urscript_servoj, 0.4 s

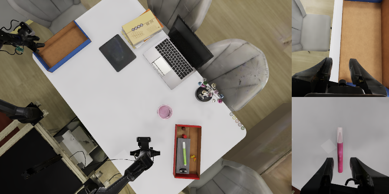R joints -5 113 -84 1 59 -51, 389 -309 50, 2 1 -100, 77 -64 1, 31. L joints 50 114 -81 -26 53 62, 317 572 89, 44 1 -90, 0 -100 -1, 32. Camera 533 -142 1063, 6 7 -100, 77 -64 0
servoj([-0.0832, 1.9699, -1.4639, 0.0207, 1.0334, -0.8876]) # right
rq_move(166) # right
servoj([0.8794, 1.9856, -1.4135, -0.4493, 0.9234, 1.0854]) # left
rq_move(163) # left

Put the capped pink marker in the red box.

servoj([-0.0730, 2.0207, -1.3843, 0.0207, 0.9031, -0.8886]) # right
rq_move(165) # right
